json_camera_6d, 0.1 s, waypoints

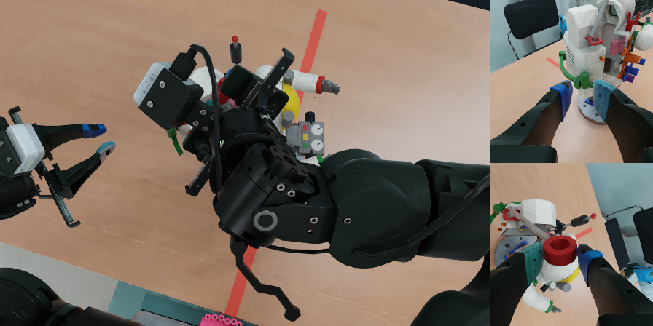R -21 -73 564, -18 -51 84, 56 -76 -33, 28. L -179 -29 669, 84 -44 32, 51 84 -19, 16. Camera 912, 0 -31 -95
{"right": {"position": [-0.021, -0.073, 0.564], "rotation": [-0.808, -0.412, -0.420, 0.561, -0.757, -0.335], "gripper": 0.028}, "left": {"position": [-0.179, -0.029, 0.669], "rotation": [0.183, -0.320, -0.930, 0.511, 0.839, -0.188], "gripper": 0.016}}

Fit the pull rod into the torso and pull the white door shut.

{"right": {"position": [-0.017, -0.070, 0.567], "rotation": [-0.788, -0.421, -0.450, 0.583, -0.747, -0.321], "gripper": 0.000}, "left": {"position": [-0.180, -0.030, 0.669], "rotation": [0.181, -0.322, -0.929, 0.511, 0.838, -0.190], "gripper": 0.017}}
